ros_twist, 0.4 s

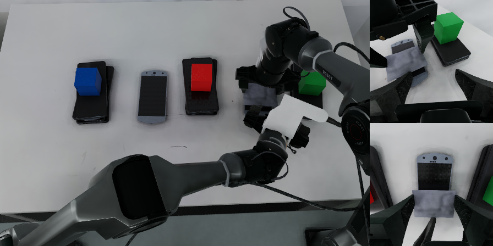R 373 -191 39, 7 -1 -100, -9 -100 0, 81. L 295 -224 33, 68 -35 -65, -46 -89 0, 93. Camera -13 11 728, 40 -2 -92, -2 -100 1

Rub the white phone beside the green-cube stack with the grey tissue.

right_twist: {linear: {x: -0.006, y: 0.000, z: -0.016}, angular: {x: 0.00, y: 0.00, z: 0.00}}
right_gripper: {position: 0.077}
left_twist: {linear: {x: -0.008, y: 0.002, z: -0.030}, angular: {x: 0.05, y: 0.07, z: 0.00}}
left_gripper: {position: 0.094}
